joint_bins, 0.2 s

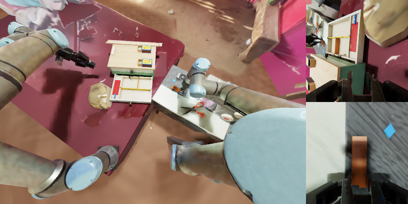R joints 78 -75 124 -138 -90 112, 480 -265 17, 0 0 -100, 83 -55 0, 31. L joints 104 -56 77 -94 -132 23, 629 414 157, -6 -71 -71, -1 71 -71, 33. Camera 180 -2 680, 30 -3 -95, -3 -100 2

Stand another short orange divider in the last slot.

130 121 125 138 132 118 0 123 115 150 114 126 60 77
